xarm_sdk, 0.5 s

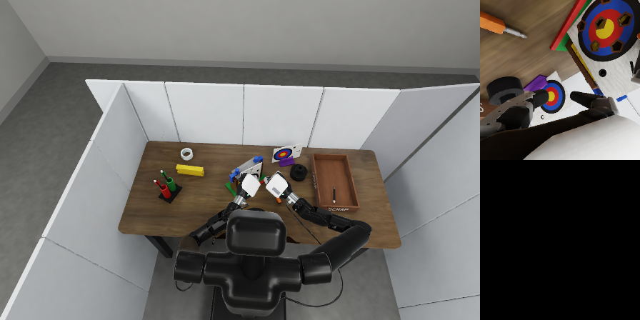R 458 -122 149, 77 4 -63, 30 85 43, 28, tips -5 117 183, -5 164 178, -14 122 115, -33 124 111, -52 127 109. L 464 15 142, 76 17 -63, 52 -74 42, 18, tips 9 124 178, 7 161 174, 17 124 115, 36 124 110, 55 128 108. Camera -186 30 1253, 57 1 -82, 1 -100 -1
right.set_servo_cartesian([458.3, -122.0, 149.0, 146.1, 40.3, 136.8])
right.set_gripper_position(229)
right.move_thumb(-5.4, 117.2, 183.0)
right.move_index(-4.6, 164.2, 178.2)
right.move_middle(-14.1, 122.1, 114.6)
right.move_ring(-33.3, 124.2, 111.3)
right.move_little(-52.1, 127.2, 108.7)
left.set_servo_cartesian([463.7, 14.7, 142.3, 145.9, -40.8, 58.7])
left.set_gripper_position(143)
left.move_thumb(9.3, 123.8, 178.1)
left.move_index(7.3, 160.6, 174.4)
left.move_middle(17.2, 123.8, 114.5)
left.move_ring(35.6, 123.9, 110.1)
left.move_little(55.0, 127.6, 107.9)

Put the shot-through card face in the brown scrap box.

right.set_servo_cartesian([525.6, -43.9, 218.1, 151.7, 1.2, 123.4])
right.set_gripper_position(225)
right.move_thumb(-5.4, 117.4, 183.0)
right.move_index(-4.6, 163.5, 177.9)
left.set_servo_cartesian([463.5, 14.5, 142.4, 145.9, -40.8, 58.6])
left.set_gripper_position(0)
left.move_thumb(9.2, 123.7, 178.1)
left.move_index(7.3, 160.5, 174.4)
